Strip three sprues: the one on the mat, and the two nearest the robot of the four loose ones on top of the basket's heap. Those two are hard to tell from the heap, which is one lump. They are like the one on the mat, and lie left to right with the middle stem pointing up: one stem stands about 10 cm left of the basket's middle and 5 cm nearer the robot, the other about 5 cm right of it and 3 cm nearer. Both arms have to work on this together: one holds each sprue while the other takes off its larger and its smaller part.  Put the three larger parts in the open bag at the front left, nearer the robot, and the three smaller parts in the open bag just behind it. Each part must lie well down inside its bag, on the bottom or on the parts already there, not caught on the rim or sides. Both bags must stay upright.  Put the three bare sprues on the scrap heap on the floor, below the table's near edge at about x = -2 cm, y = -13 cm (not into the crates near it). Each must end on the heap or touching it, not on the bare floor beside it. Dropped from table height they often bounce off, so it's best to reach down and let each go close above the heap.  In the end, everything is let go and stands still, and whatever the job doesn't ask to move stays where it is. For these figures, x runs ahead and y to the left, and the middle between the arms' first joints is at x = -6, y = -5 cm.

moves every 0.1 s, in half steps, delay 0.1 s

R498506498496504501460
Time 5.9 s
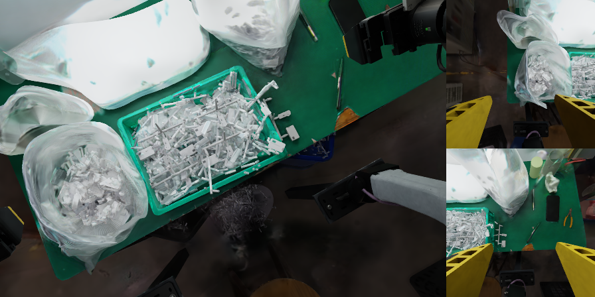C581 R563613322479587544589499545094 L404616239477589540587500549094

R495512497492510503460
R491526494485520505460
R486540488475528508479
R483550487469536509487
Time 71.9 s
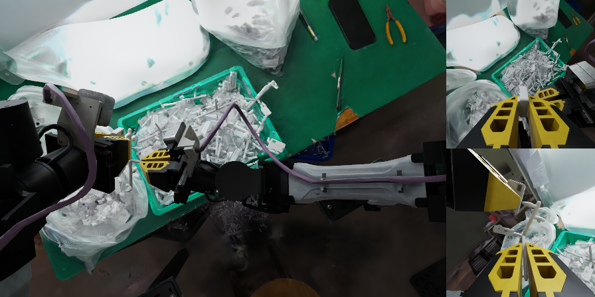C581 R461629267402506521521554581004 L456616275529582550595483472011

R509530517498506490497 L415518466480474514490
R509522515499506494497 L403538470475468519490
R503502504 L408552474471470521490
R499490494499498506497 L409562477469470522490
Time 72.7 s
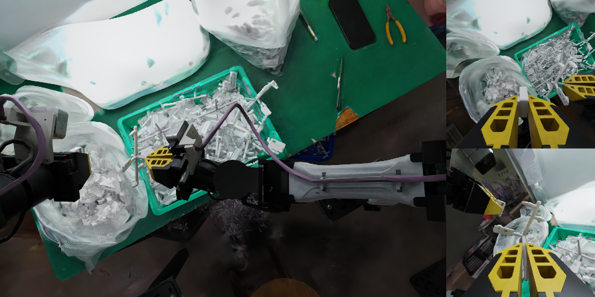C581 R462634269404512525527552581004 L436624268510591539599490498011

R499494494 L428598492470476515490
R499496496 L432596496474478515490
R500496498 L443598498478482514490
L447600501480484512490
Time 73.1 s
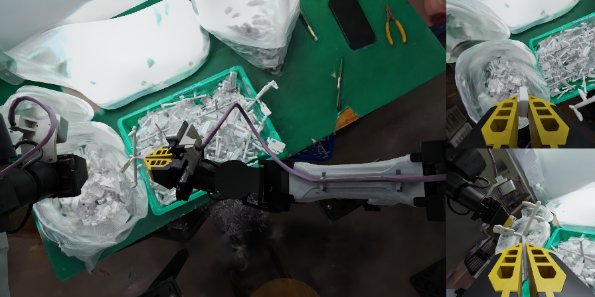C581 R462633269404511524526553581004 L429638266503596528599494509011

L454602504481486509490
L458602505483486509490
L462602505485488509490
L466600504485488509490
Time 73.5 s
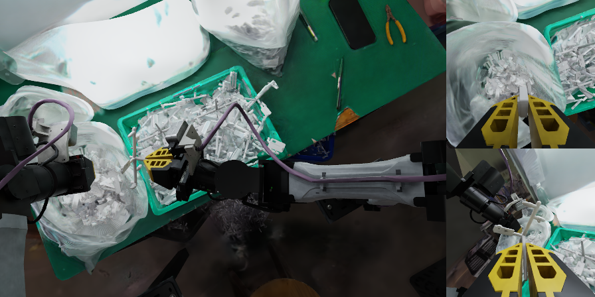C581 R462633268403511523525553581004 L426652266501598521599495515011

L468572506489490508490
L468566504489492508490
L470562501489492508490
L471566497487492506490
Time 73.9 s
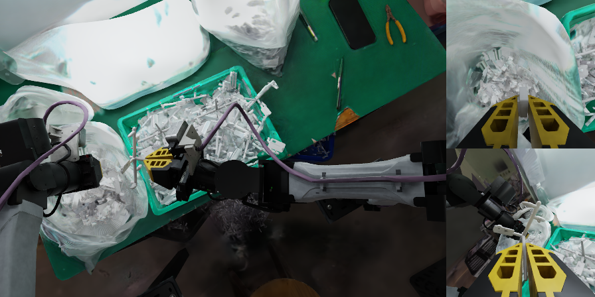C581 R462633268403511523525553581004 L425662267501598519598496518011

L474560492487492506490
L474554492487494506490
L476546490487494506490
L476544492487494506490
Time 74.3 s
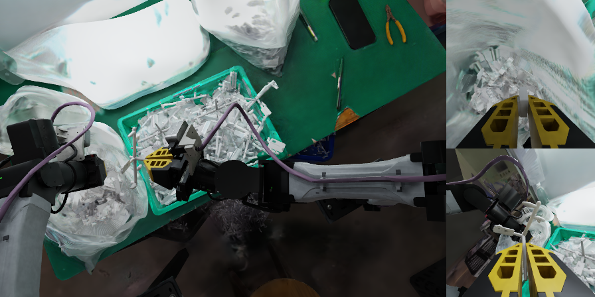C581 R462633268403511523526553581004 L425668267501598517598496519011

L476544488487494506490
R500496500 L477544486487494504490
R500496500 L477542486487496504490
R500496500 L477542486485496505490
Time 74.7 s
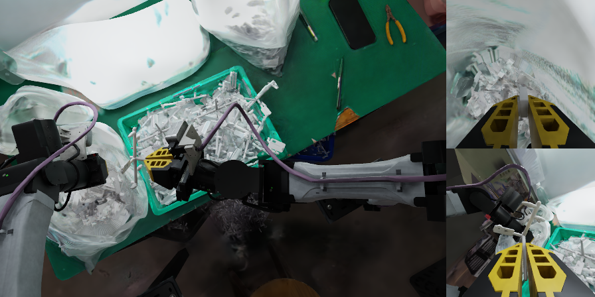C581 R462633268403511523526553581004 L424671268500599517598496520011

L479538483485496507490
L481534483485496507490
L480528481487496506490
L481526483487496506490
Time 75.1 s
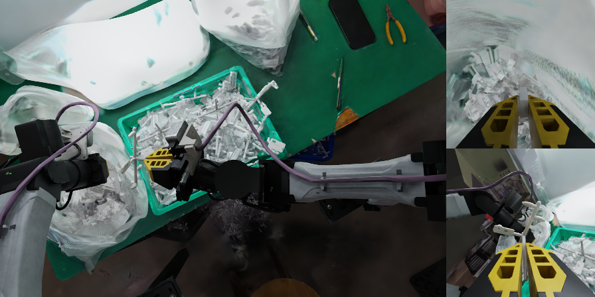C581 R462633268403511523526553581004 L424673268500599516598496521011

L481526483487498506490
L481524483487498504490
L485520484489498504490
L489512486490498504490
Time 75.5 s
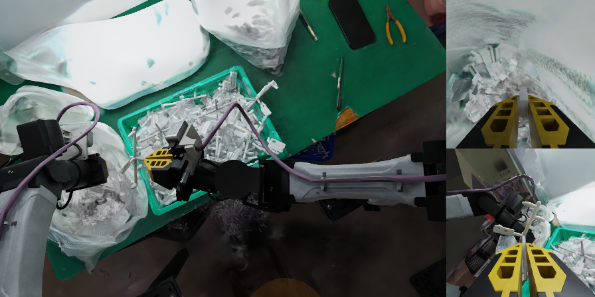C581 R462633268403511523526553581004 L422675268499599514597498522011

L496504490
L499502494
L501500496
hold
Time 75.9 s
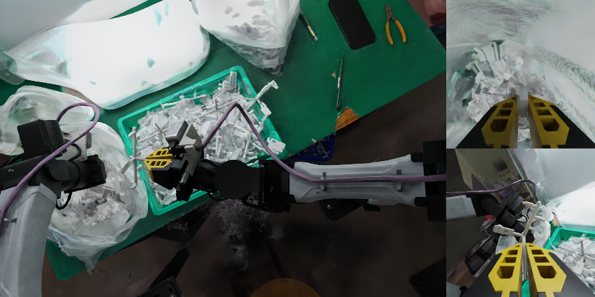C581 R462633268403511523526553581004 L421676267497599512597500523011

hold
hold
hold
hold
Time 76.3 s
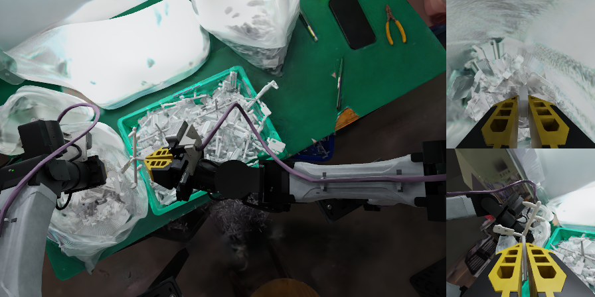C581 R462633268403511523526553581004 L421676266497599511597500523011

L501498504502502500526
L501498504502500500526
L502474502506504497521
L502450502508506497500
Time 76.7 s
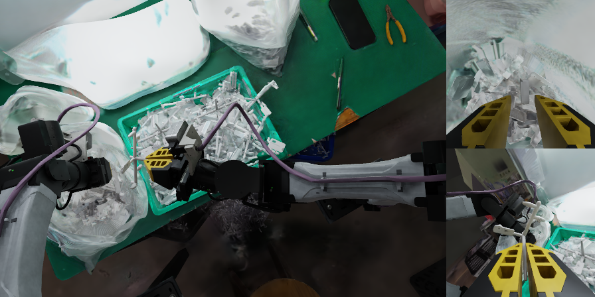C581 R462633268403511523526553581004 L421676266497599511597500523035

L504408499513512494500
L505370503521516494500
L509344503527518493500
L513338496527520491500
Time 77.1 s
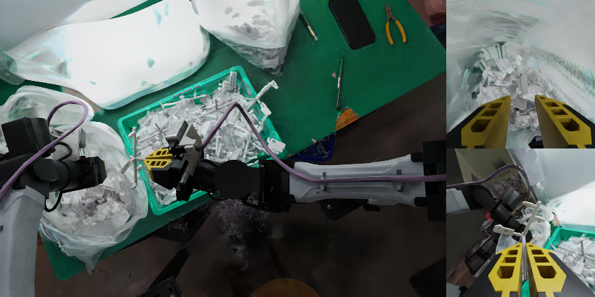C581 R462633268403511523526553581004 L421666266500599514598497519036

L519346491523520490500
L522356484520522488500
L533364478520524486500
L542368474522524486500
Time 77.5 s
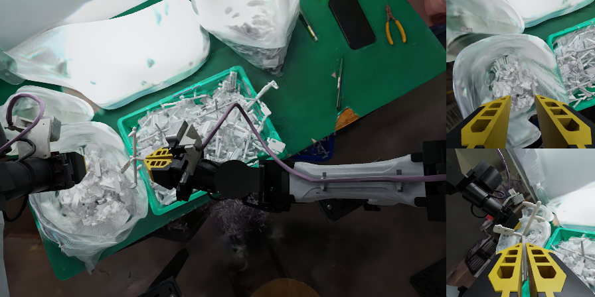C581 R462633268403511523525553581004 L421644268505597525599492511036

L558376472524526486500
L570384471526526485500
L582400469526526485500
L592412472526526485500
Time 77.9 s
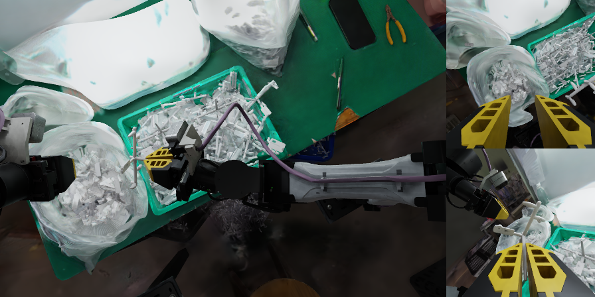C581 R462633268403511523525553581004 L426628265513593533599486500036

L599426474528526487500
L599432476530526487500
L596440479530522487500
L594450481528520487500
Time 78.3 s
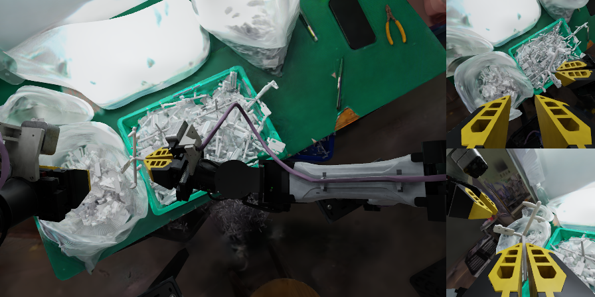C581 R462633268403511523525553581004 L439619261522589540597482487036

L587474501526518487500
L578494515524514488500
L550498520521508490500
L531502529519502493500
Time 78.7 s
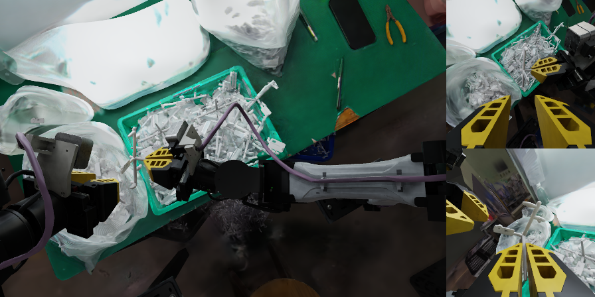C581 R462633268403511523525553581004 L451619259530585543595479476036

L520500533519500495500
L520504531517500495500
L516496524515500495500
L516490522516500497500
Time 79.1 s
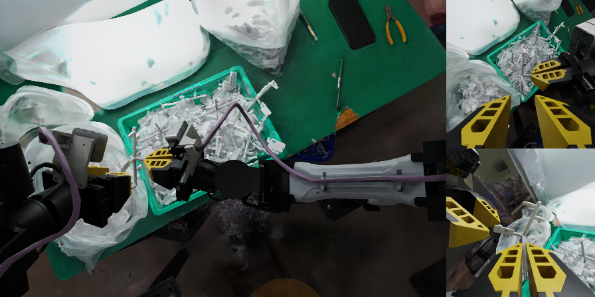C581 R462633268403511523525553581004 L453624262531584544594477476036

L514490520516500497500
L513494518514502498500
L511496516514500498500
L511494516514500498500
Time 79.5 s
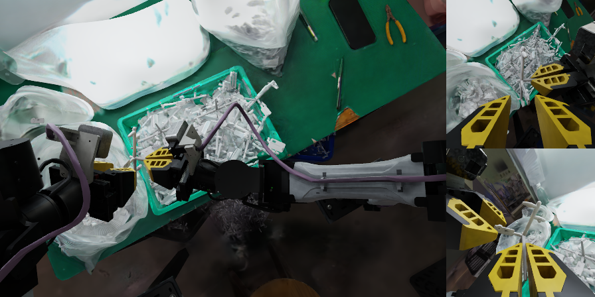C581 R462633268403511523525553581004 L454626264532583545594477476036

L513496516512500498500
L513492514512502498500
L510486512512502500500
L508486511512500500500
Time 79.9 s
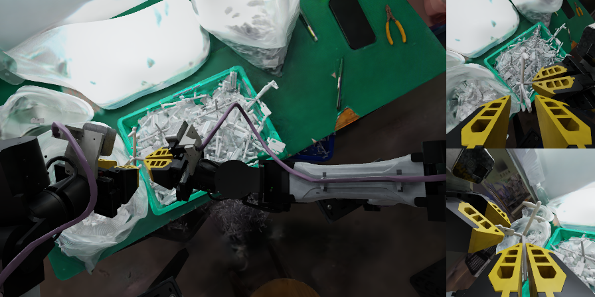C581 R462633268403511523525553581004 L455627265532583545594477476036

L508486509512500500500
L507486507510500498500
L507484507510500498500
L507484507510500498500
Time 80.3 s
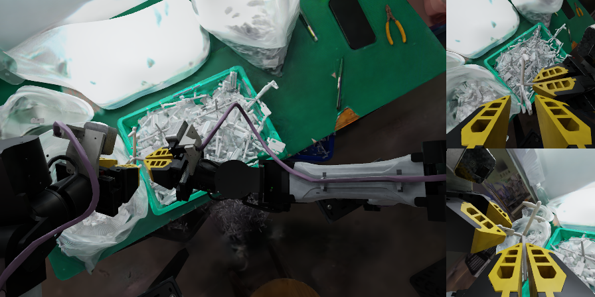C581 R462633268403511523525553581004 L455628266532583546594477476036

L507484505510500498500
L504486501508500499500
L504490499
L502496500
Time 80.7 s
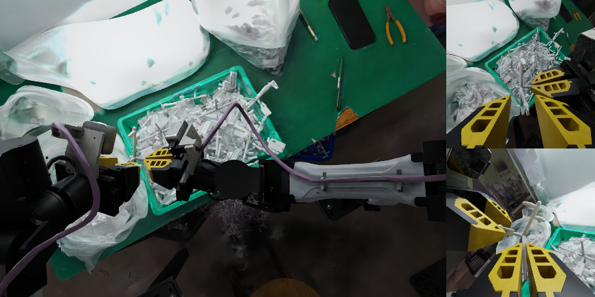C581 R462633268403511523525553581004 L456626267532581549594478475036

hold
hold
hold
hold
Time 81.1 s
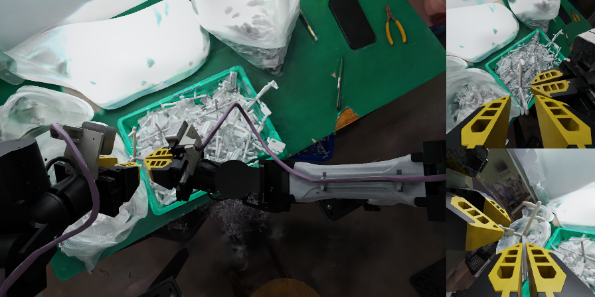C581 R462633268403511523525553581004 L456626267532580550594478475036

hold
L500502498503504506500
L499504494504508513500
L497504492507510519500
L494502491510512525500
L491500494510508521500
L489500498507506517500
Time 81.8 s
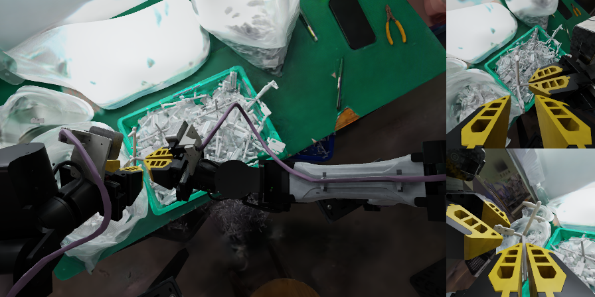C581 R462633268403511523525553581004 L457627265530581550594483470036

L488498502506504511500
L490500504504502510500
L492500503503502508500
L492500501503502508500
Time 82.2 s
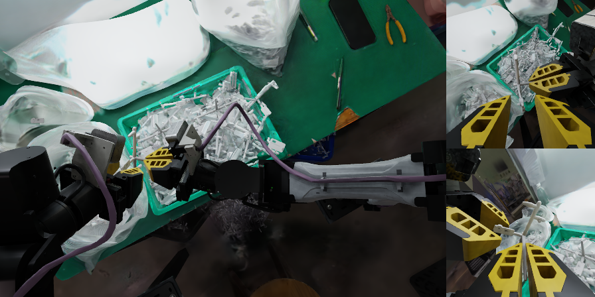C581 R462633268403511523525553581004 L456627265529581551594487468036

L492500501503500506500
L494500501
hold
hold
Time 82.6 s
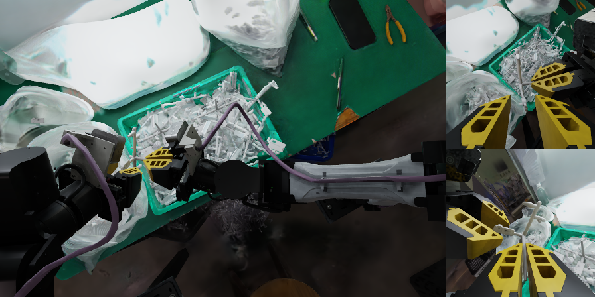C581 R462633268403511523525553581004 L456627265527581552594489468036

hold
hold
L502500500500500500464
L502500500500500500464
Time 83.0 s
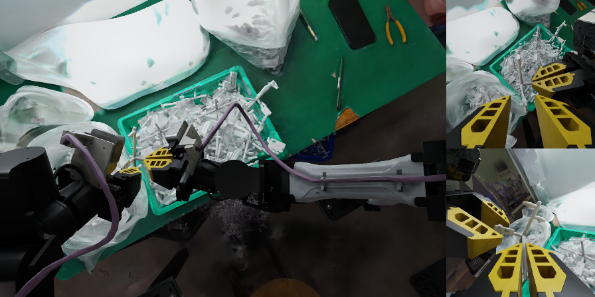C581 R462633268403511523525553581004 L455627265526581552594490468026

L500500500498500500484
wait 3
L497492494
L494484489
L493476483
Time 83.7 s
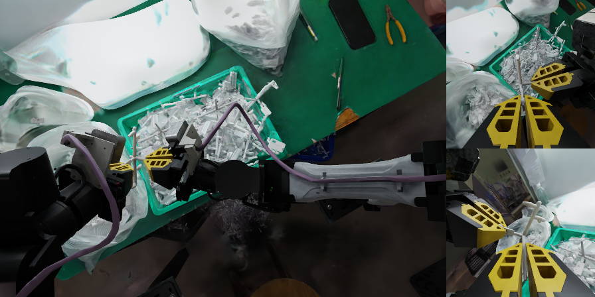C581 R462633268403510523525553581004 L456626265527581552594490468004

L493472481
R503506504 L483462474
R503514504 L474452468498498500497
R524520498498504486497 L453468488495488509497
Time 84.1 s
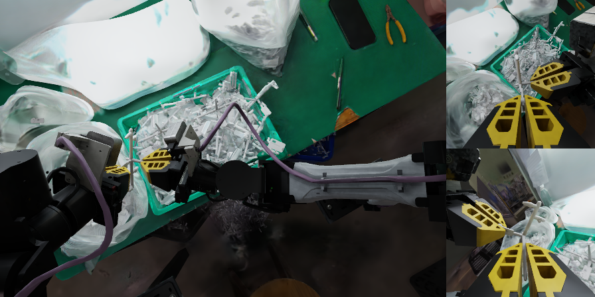C581 R461630267402507521521554581004 L455623263527581552594490467004

R548534494495506474497 L435492513493478519497
R568528474494502468497 L431524534488474524497
R581516463492500469497 L427544549484472525497
R583522451492498465497 L423544556486468527497
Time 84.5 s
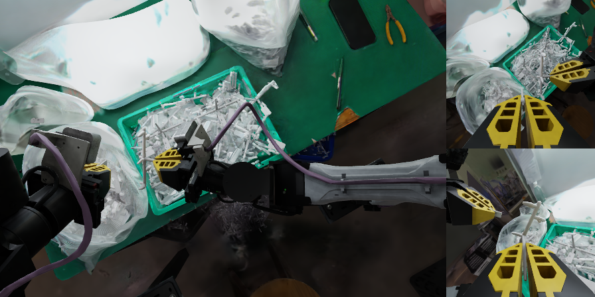C581 R468631267404516525530553579004 L447621265515584552597498475004

R585540451491498459497 L419534561493466528497
R585554455490500453497 L418524563497464529497
R588558456491500451497 L416522567499464531497
R590550458492500453497 L416524567497462531497
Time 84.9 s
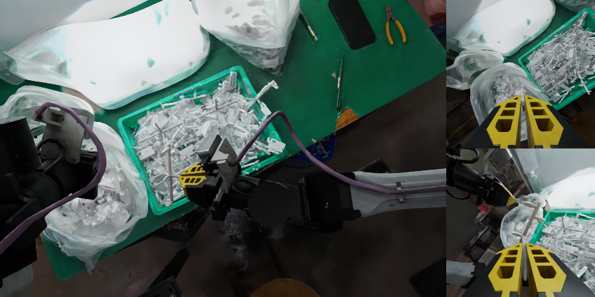C581 R481631259408531522536552577004 L437628272496589546598511486004

R590538460490500455497 L416526567497462531497
R588524460491502459497 L416526566497462531497
R588520460491502459497 L418526563497462531497
R590524460490502457497 L417526561497462531497
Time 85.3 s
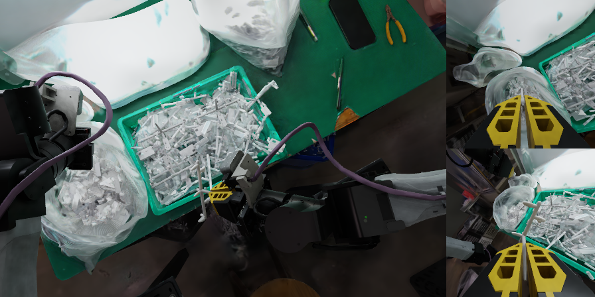C581 R494634252416550520546547576004 L427633282476588541597526500004

R593528463490504457497 L417528561497462531497
R595534465492504457497 L417530559497462531497
R596538467492504457497 L415532558497462531497
R592546472493504459497 L414536552495464529497
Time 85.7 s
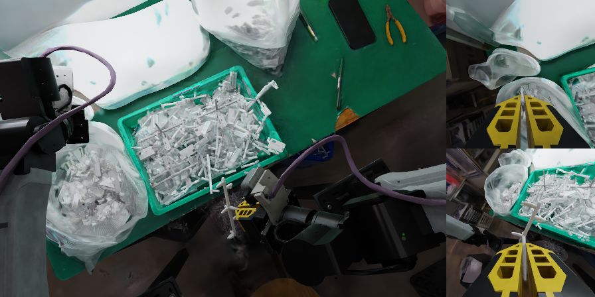C581 R507637245427566516553541574004 L417639291458585533591540512004

R591548472493506461497 L413540546494466525497
R585558475493506463497 L413546538494468521497
R577562474492506465497 L416554529491470518497
R566574480492506467497 L421562522488474514497
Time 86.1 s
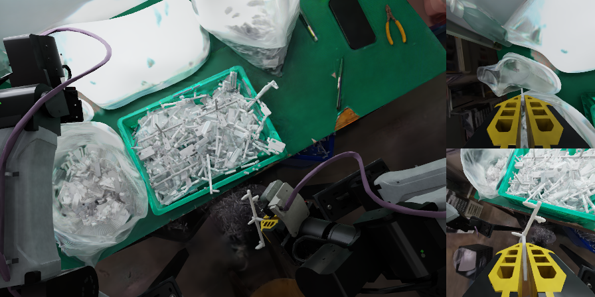C581 R519643240440579514560533573004 L406645300445580525583551521004

R562588481494504467497 L424568515487476508497
R554602484494502468497 L428576507485478505497
R544604484495500472497 L431578502484480501497
R530604487494500477497 L435580497484482499497
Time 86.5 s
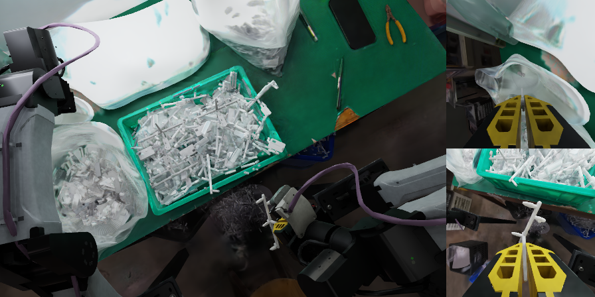C581 R527655238452587513566526571004 L396654304440579516579555526004

R518600485493498481497 L437582497483484497497
R507598484492498487497 L450570493486488498497
R502598487492498489497 L462558490487490498497
R498596488492498491497 L472546489490494500497
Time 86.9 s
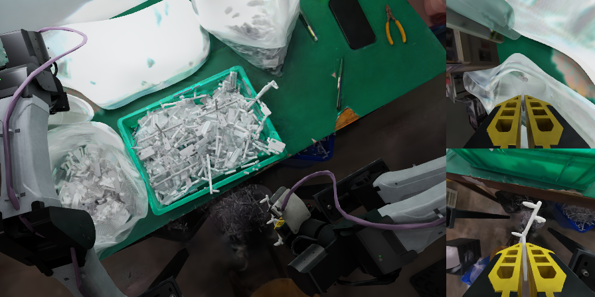C581 R531670237461591513568520571004 L388664305441580508578555528004

R494596491493498493497 L476538492494496499497
R494594491491498494497 L479536494494496501497
R494594491491496494497 L477540494494496499497
R492592489493496493497 L478546492492496499497
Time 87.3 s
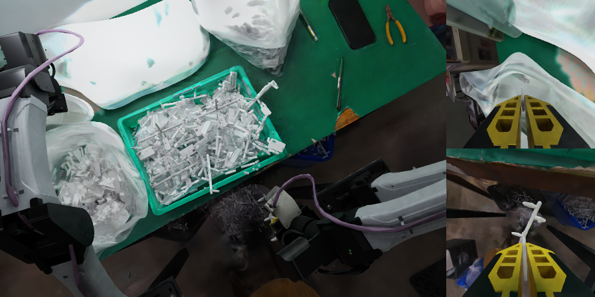C581 R531685238466593512571517569004 L386666305440580508578556529004

R492594489493494495497 L478552490492498499497
R492592489493494495497 L478552490492498499497
R494592491491494495497 L482548489492498499497
R492592489491494497497 L484534493494498499497
